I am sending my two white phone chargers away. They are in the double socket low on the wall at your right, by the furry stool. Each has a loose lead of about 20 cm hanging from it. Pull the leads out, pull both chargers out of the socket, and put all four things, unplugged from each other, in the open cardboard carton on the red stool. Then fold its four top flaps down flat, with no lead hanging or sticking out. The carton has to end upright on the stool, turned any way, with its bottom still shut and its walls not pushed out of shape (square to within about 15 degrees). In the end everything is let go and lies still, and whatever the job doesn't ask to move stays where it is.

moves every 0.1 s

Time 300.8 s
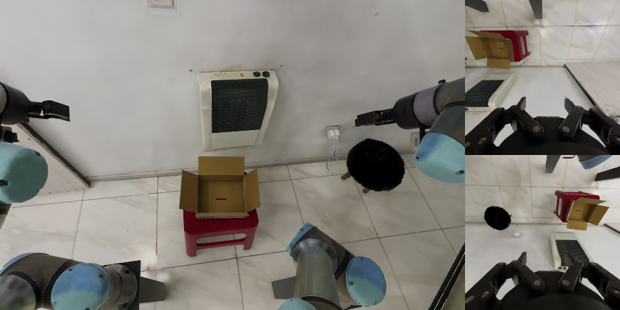C559 R605622358495587548401502485087 L396624350495588547401501489088

R504507504
R507514509
R515530518501500498500
R519539524
R525552531501500497491
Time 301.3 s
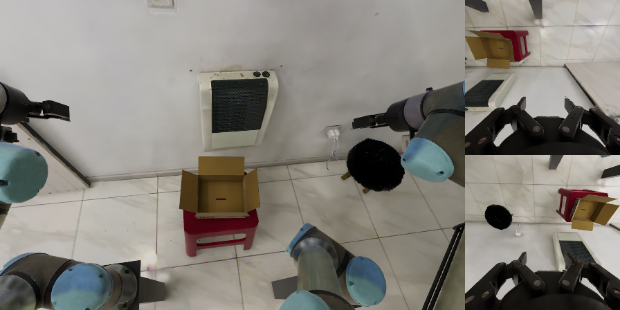C559 R611633365496587549401504485087 L396624350495588547401501489088

R527555534501500497491
R529560536502500496488
R529559536502500497500
R529560536502500497493
R529560536501500497500
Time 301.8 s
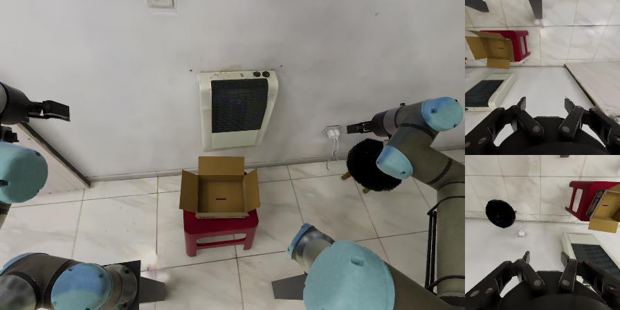C559 R624660381501586552402510485073 L396624350495588547401501489088

R529560536501500496492
R529559536501499497495
R529559536501499497492
R529559535501500497500
R529561535502500497493
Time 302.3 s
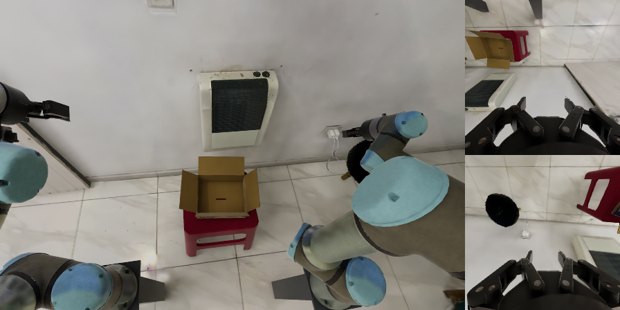C559 R637687398505584553402515485063 L396624350495588547401501489088

R529560536502500497495
R530559537502500497492
R530558537501500496495
R529559536501500496492
R529559536501499496500
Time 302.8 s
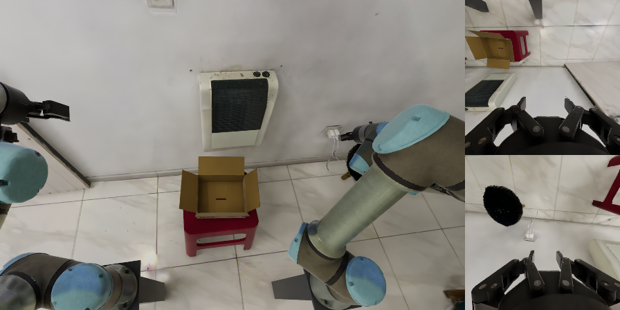C559 R650715415509583555403521485052 L396624350495588547401501489088

R529559536502500497492
R529559537502500497495
R530560537502500497492
R530560536501500497500
R529560536501500497492
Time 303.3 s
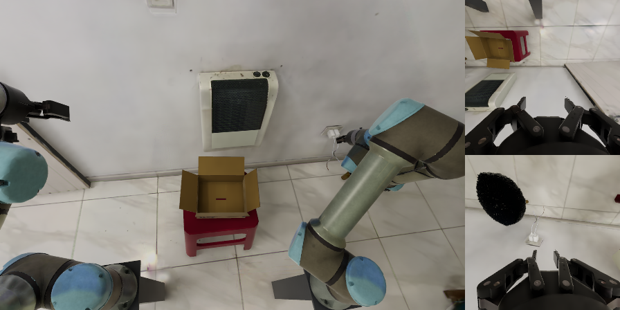C559 R664742432513581558405526486042 L396624350495588547401501489088

R530559536502500496500
R529559536502499496492
R529560536502499496495
R529559535501500497492
R528558534501500497500
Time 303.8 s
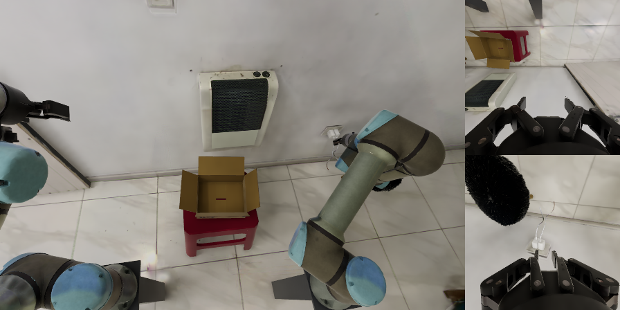C559 R677769448517578560406532486032 L396624350495588547401501489088

R523547528501500498494
R518539523501500498500
R510521512
R504510504
R499501500
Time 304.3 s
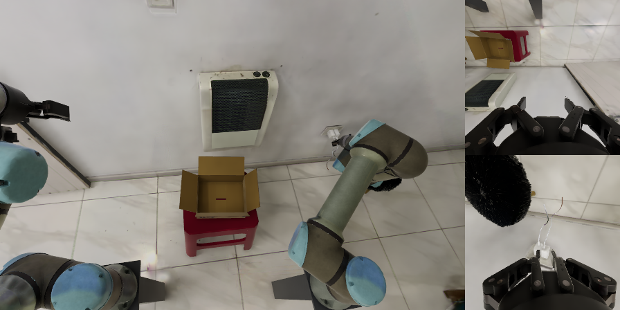C559 R683782455519577561407534486028 L396624350495588547401501489088

R500500500
hold
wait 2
R502509508
R504518516
R505528523
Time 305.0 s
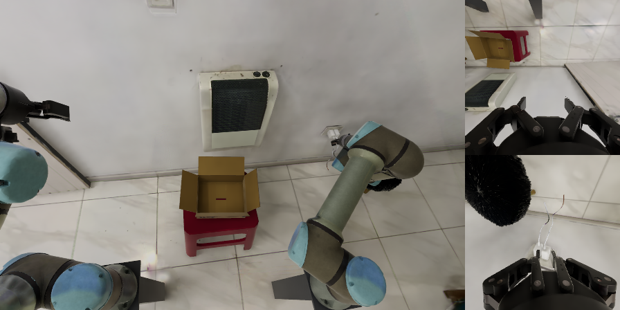C559 R684785459519577561407534486028 L396624350495588547401501489088

R505530524
R505531524
R505531524
R504525519
R503520514
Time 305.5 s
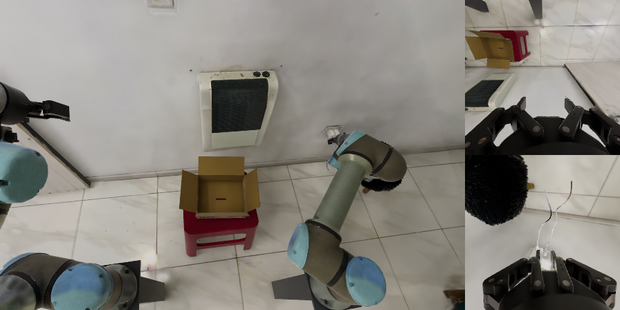C559 R687797470519577561407534486028 L396624350495588547401501489088

R502514509
R502514509
R501510506
R501508505
R500504502500500500472
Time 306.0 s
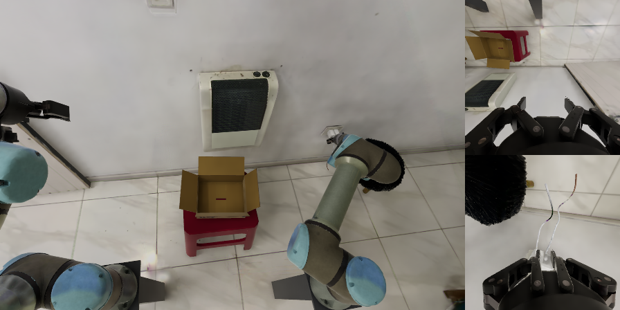C559 R688802473519577561407534486027 L396624350495588547401501489088

R499503501500500500472
R498502499500500500474
R499502499500500500490
R500501499500500500492
R500501499500500500492
R500501499500500500492
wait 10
R501500496
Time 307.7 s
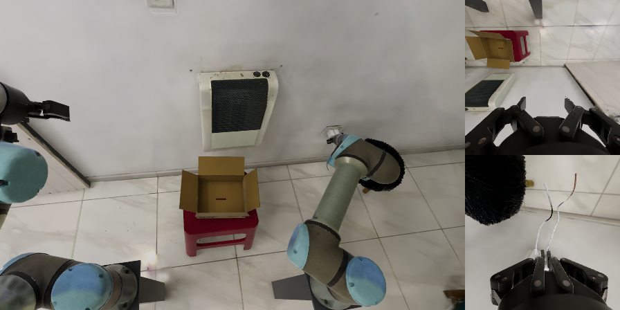C559 R688802473519577561407534486008 L396624350495588547401501489088

R501500491
R502500484
R503500481
R504493479
R505485478
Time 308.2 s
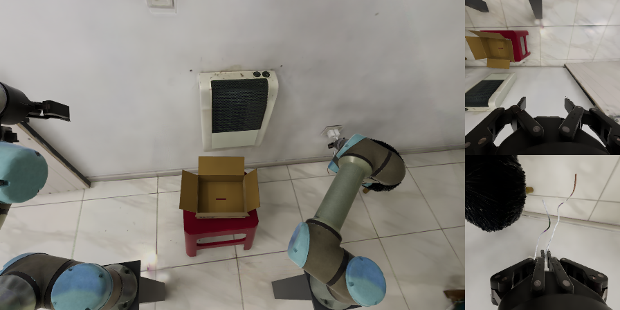C559 R689803464519577560407534486008 L396624350495588547401501489088

R504467484
R503452493
R502439501
R501439501
R501442501
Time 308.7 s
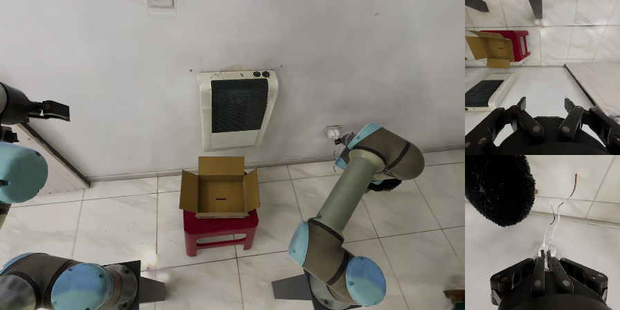C559 R689782460519577560407534486008 L396624350495588547401501489088

R501446501
R501465502
R500483503
R500496502
R500497502
R500497502
R500496502
R500497502
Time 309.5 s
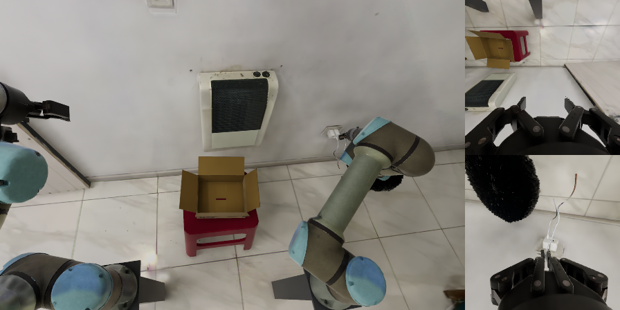C559 R690772460519577561407534486008 L396624350495588547401501489088

R500497502
R500498502
hold
hold
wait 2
R491494495499498500492
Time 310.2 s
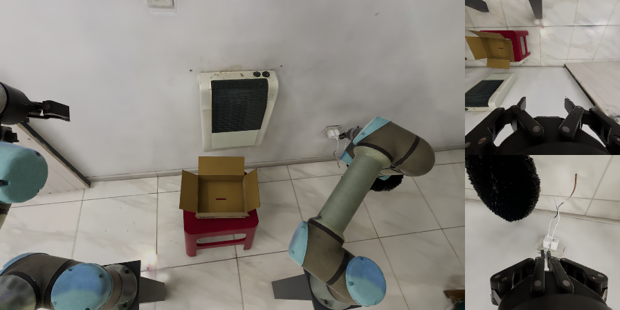C559 R689771461519577561407534486008 L396624350495588547401501489088

R483488491499497500492
R467477482498494500492
R458470477498493500492
R449462472498490500492
R446461470498490500492
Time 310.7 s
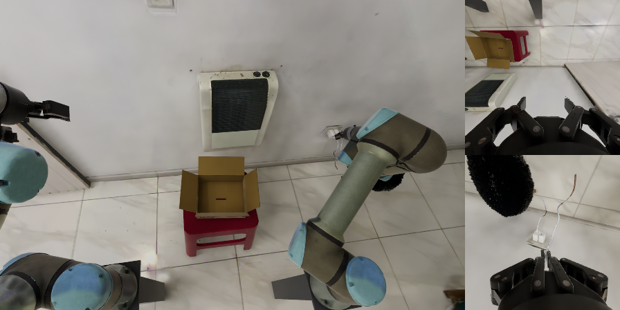C559 R672759451512579560409533475008 L396624350495588547401501489088

R444460469497490500492
R444460469497490500492
R444461470497490500492
R443462469498489500492
R442464469497490499492
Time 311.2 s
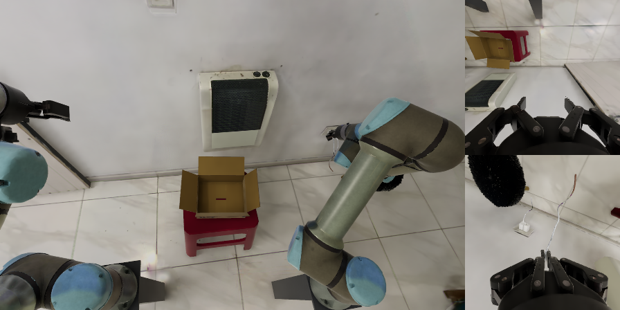C559 R646740437503581558415532459007 L396624350495588547401501489088

R441465468497489500492
R440467468497490500492
R440469468497490500492
R438471468497490500492
R438472468497490500492
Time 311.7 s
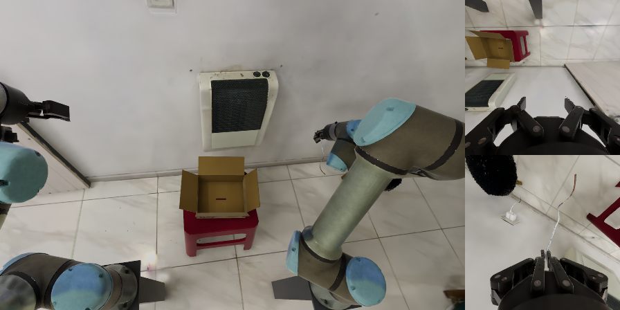C559 R619725423494584554422530444007 L396624350495588547401501489088

R437474468497489500492
R436476468497489499492
R436479467497490499492
R435480467497490500492
R435483467497490500492
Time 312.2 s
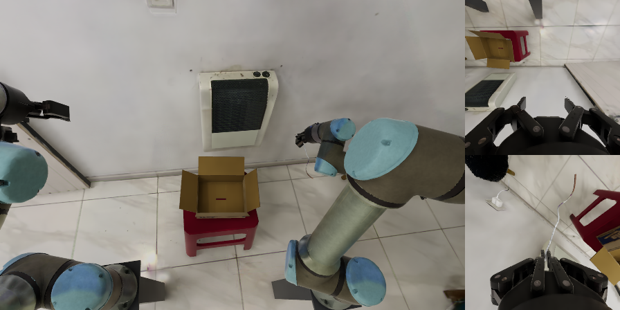C559 R589714408485586549433528431007 L396624350495588547401501489088

R434484468497490500492
R433487468497490500492
R433488468497490500492
R433490467497490500492
R433492468497490500492
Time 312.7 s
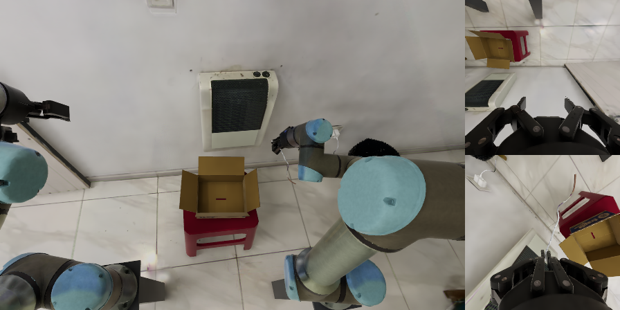C559 R558708394478588542445524420007 L396624350495588547401501489088

R433494468497490500492
R432496469497490500492
R432497469497490500493
R432498470497490500493
R432499470497490499492
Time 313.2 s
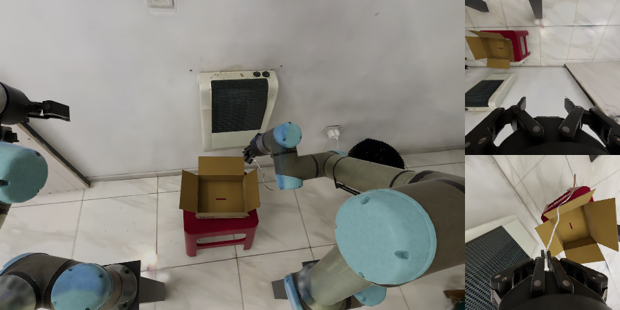C559 R526705379471590534459520411007 L396624350495588547401501489088

R432500470497490499493
R432501470497490499492
R433501470497490500492
R443501475498491500492
R454501479498493500493
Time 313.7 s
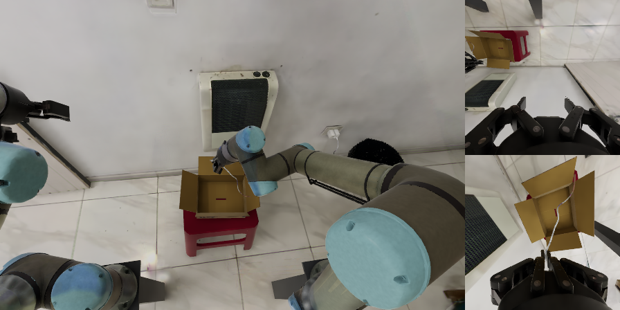C559 R497705366467591526474517405007 L396624350495588547401501489088

R475501489499496500493
R490502495
R501502500
R501502500
R501503500
R501503500
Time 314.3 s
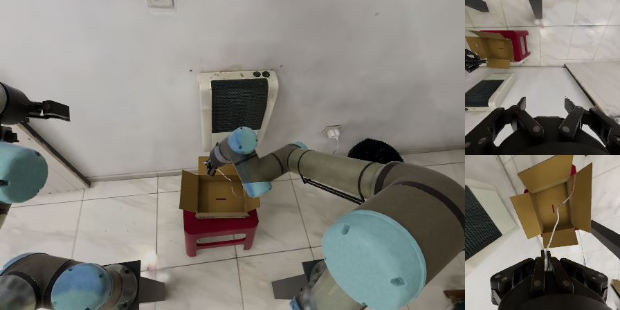C559 R492705364466591524476517404007 L396624350495588547401501489088

R501502500
hold
hold
R500514500
R499527500
R499547500500501499493
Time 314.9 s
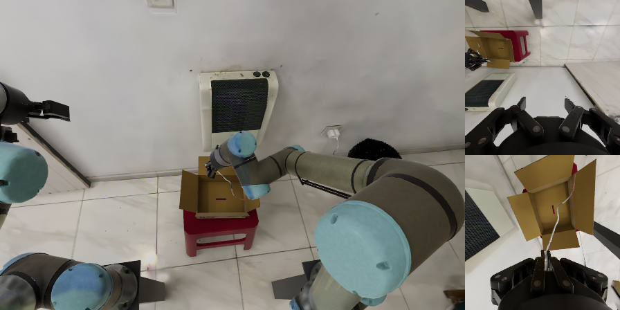C559 R492711365467591524476517404007 L396624350495588547401501489088

R499557500
R499566499501501499493
R498566499
R498566499501501499493
R498564500500501498493
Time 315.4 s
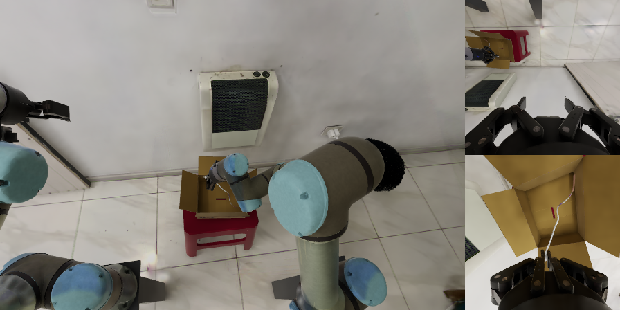C559 R492741364468591526475518405007 L396624350495588547401501489088

R497559501496501492492
R495555502493500487493
R494553502491500484493
R495553501491500484493
R496545501492500487493
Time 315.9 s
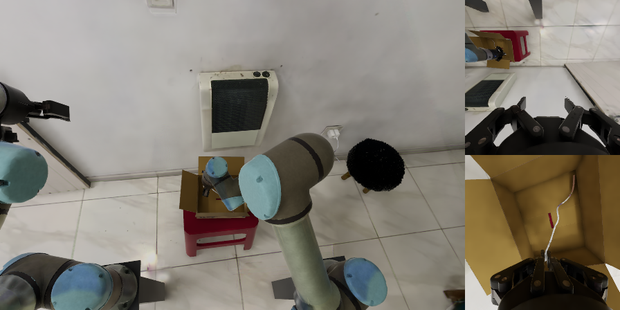C559 R490766365488598515477512403007 L396624350495588547401501489088

R497537501494500490493
R498528501497500495493
R499524500
R500515500
R499510500
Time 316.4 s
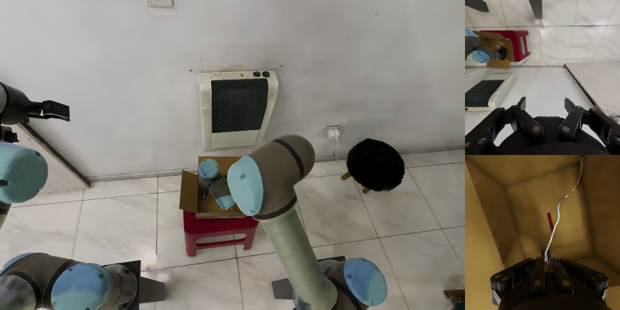C559 R490778365495599511478509403007 L396624350495588547401501489088

R499504501500500500518
R499502501500500500518
R499499501500500500518
R499500501500500500507
hold
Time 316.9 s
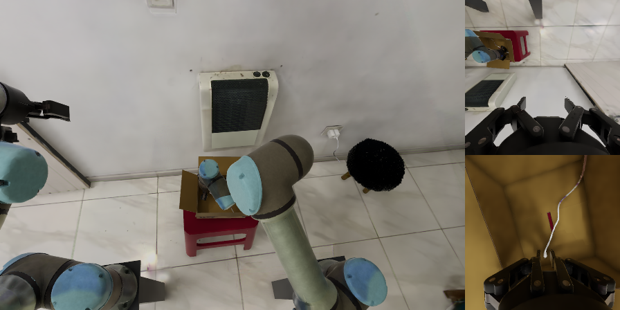C559 R489778365495599511478509403025 L396624350495588547401501489088

hold
hold
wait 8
R500486499
R500473499
R506456497
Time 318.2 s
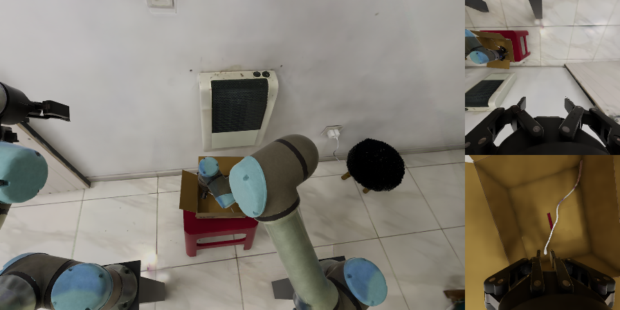C559 R489772365495599510478509403025 L396624350495588547401501489088

R513451496
R520439493
R522432492501501501500
R519426495503504501500
R515425500504508502500
